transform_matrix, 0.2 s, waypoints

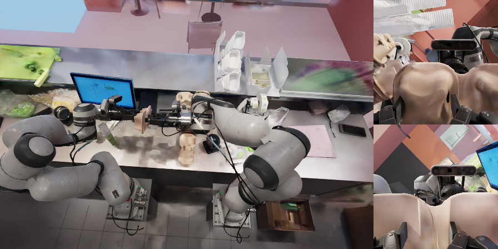R 301 191 388, 0 100 0, 71 0 -71, 59. L 342 215 347, 0 -100 0, -71 0 70, 66. Camera -180 -33 1250, 47 2 -88, 6 -100 2
right matrix: 0.707 0.707 0.000 0.301 -0.001 0.001 1.000 0.191 0.707 -0.707 0.001 0.388; gripper: 0.059
left matrix: 0.703 -0.711 0.003 0.342 0.003 -0.002 -1.000 0.215 0.711 0.703 0.001 0.347; gripper: 0.066

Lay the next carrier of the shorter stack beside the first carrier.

right matrix: 0.707 0.707 0.000 0.301 0.000 0.001 1.000 0.197 0.707 -0.707 0.001 0.383; gripper: 0.053
left matrix: 0.703 -0.711 0.004 0.342 0.003 -0.002 -1.000 0.215 0.711 0.703 0.000 0.347
